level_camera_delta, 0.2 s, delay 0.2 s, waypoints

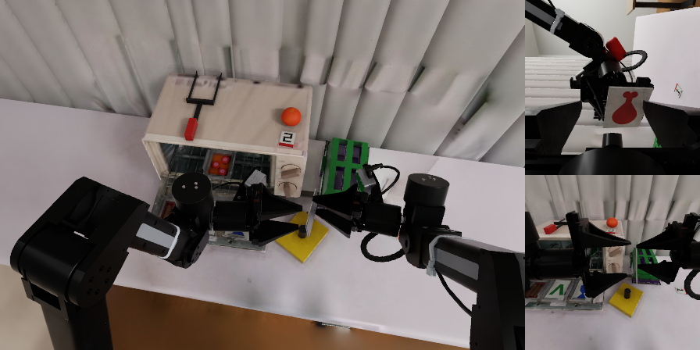R 108 598 306, -94 16 30, -19 -98 -7, 59. L 56 581 273, 100 0 -4, 0 100 -2, 74. Camera 793, 0 84 53, 100 0 0

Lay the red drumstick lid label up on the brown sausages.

R500489495499500508495 L500501498501501499501
